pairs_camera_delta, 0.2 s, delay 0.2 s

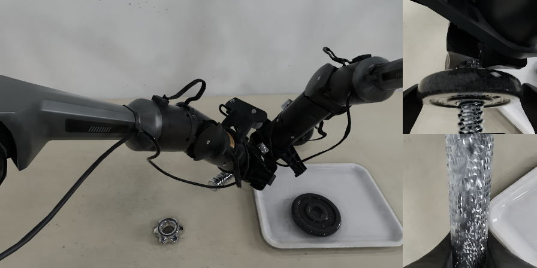R 115 50 596, -41 55 73, 61 76 -23, 22. L 90 60 553, 46 29 84, 71 44 -55, 99. Camera 487, -2 -75 -66

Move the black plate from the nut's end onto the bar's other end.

R: position x=+0 y=+0 z=+0 rotation rx=-0.1 ry=+0.0 rz=+0.0 grip=-22 | L: position x=+1 y=-1 z=+1 rotation rx=+0.6 ry=+0.2 rz=-0.4 grip=-24
